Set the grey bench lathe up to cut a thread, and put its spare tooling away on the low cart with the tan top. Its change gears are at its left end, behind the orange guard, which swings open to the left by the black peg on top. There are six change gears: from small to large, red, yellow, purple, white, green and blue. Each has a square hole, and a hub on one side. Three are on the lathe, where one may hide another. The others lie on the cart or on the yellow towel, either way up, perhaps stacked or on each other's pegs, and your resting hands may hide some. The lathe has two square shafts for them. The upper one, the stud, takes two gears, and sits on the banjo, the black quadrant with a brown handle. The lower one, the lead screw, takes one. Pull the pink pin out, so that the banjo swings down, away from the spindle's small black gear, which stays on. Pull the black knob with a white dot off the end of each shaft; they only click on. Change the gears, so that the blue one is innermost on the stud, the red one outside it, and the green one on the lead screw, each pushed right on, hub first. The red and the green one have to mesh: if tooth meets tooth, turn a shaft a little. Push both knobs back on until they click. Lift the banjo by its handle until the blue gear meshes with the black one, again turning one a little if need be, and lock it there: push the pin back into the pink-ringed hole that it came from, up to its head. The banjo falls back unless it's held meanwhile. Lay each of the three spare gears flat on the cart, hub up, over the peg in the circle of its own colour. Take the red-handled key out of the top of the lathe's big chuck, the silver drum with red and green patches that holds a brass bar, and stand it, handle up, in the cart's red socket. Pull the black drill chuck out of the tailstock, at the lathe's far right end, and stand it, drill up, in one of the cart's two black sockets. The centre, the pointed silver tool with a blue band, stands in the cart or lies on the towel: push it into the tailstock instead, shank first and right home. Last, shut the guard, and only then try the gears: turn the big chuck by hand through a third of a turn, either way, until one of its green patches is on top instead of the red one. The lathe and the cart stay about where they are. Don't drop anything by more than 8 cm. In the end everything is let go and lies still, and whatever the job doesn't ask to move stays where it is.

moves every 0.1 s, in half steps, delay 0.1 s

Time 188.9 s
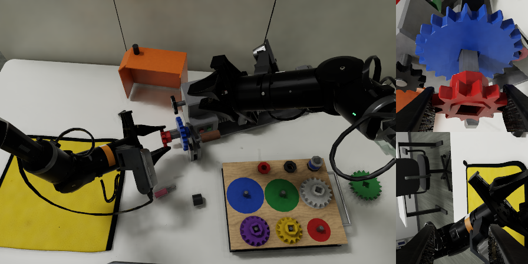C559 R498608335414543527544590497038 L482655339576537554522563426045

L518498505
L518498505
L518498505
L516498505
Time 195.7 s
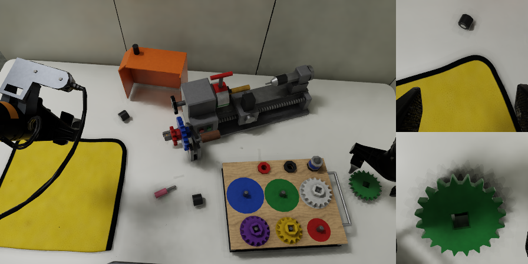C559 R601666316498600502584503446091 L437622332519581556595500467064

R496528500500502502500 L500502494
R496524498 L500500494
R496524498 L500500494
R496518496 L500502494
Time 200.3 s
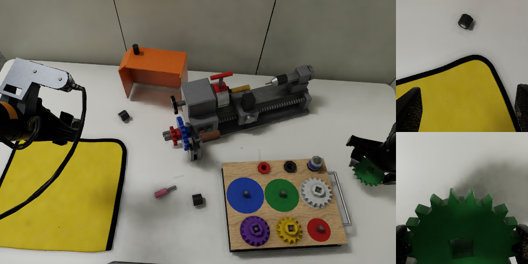C559 R599663324500600508586504450074 L437622331519581556595500468064

R473388611535484484490 L500502496
R467382608537484486490 L500502496
R459374600537484488490 L500502496
R455370594537484488490 L498502496
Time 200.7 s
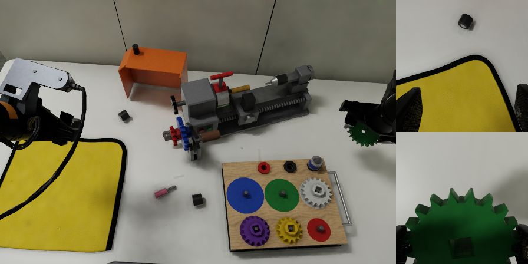C559 R594648343505596528592507461074 L437622331519581556595500468064

R446364585540484490490 L498502496
R440358579540484490490 L500502496
R431360567538484492490 L500502496
R425362560538484494490 L500502496
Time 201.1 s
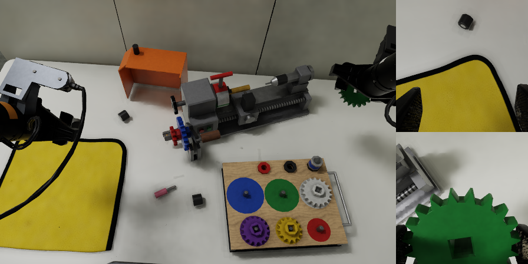C559 R585628357505588547596509472074 L437622331519581556595500468064

R408388547530480497490 L498502496
R392412537524478499490 L500502496
R373442524514474501490 L500502496
R363462515508472504490 L500502496
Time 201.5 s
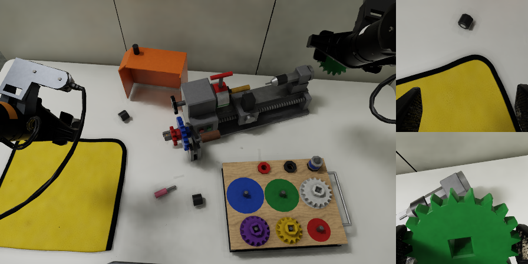C559 R568614366499581559598511486074 L437622331519581556595500468064

R358474503506470504490 L498502498
R356484497504470504490 L498502498
R353490489502470504490
R353488485502472504490 L500502498
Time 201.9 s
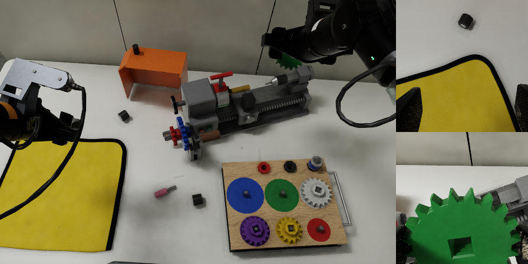C559 R543612366486580559599514505074 L437622331519581556595500468064

R355486475502472502490
R356486469502472502490
R360486459502472502490
R362486453502470504490
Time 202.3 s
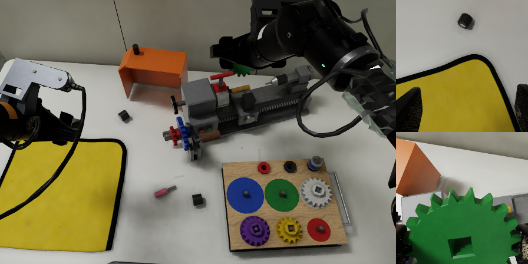C559 R520612362476580555597515521074 L437622331519581555595500468064

R365490443500470502490
R369492436500472502490
R384514430494474498490
R400536427490476494490
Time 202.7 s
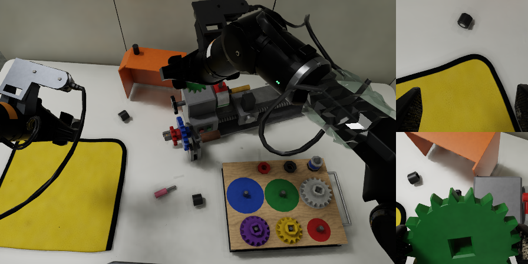C559 R494612350464581547590517540074 L437622331519581555595499468064

R426570424483480489490
R444596419479482483490
R462614412477482477490
R472618409475482475490
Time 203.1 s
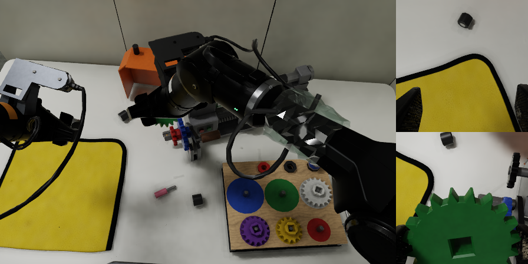C559 R481625336464587533585516550074 L437622331519581555595499468064

R481614405477482473490
R489610400477484473490
R499606398479484471490
R507602396479484471490
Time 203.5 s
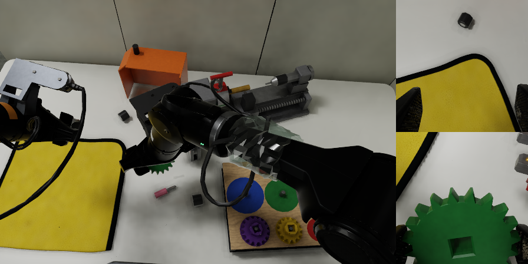C559 R477645319476596515581511558074 L437622331519581555595499468064

R517596397481482471490
R525592397480482469490
R526582415485486473490
R525574433489490479490
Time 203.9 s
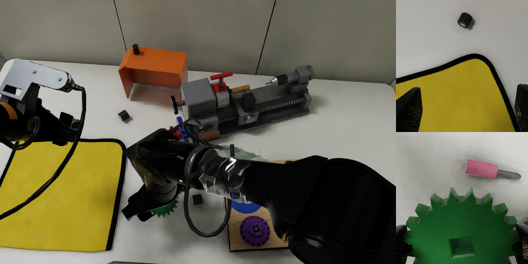C559 R480661302491600501575506565074 L437622331519581555595499468064

R518560463495494486490
R507552486500498494490
R500536500
R498524504
